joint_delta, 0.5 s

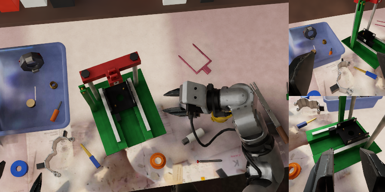R joints -47 -42 5 -13 21 50 74, 299 -53 143, 15 87 -48, 99 -15 4, 32. L joints 13 45 96 -46 -38 81 -77, 163 279 200, 89 -37 -26, -37 -93 2, 80. Camera 107 22 899, 27 -3 -96, -9 -100 0

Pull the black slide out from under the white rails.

R227677827832407326558499
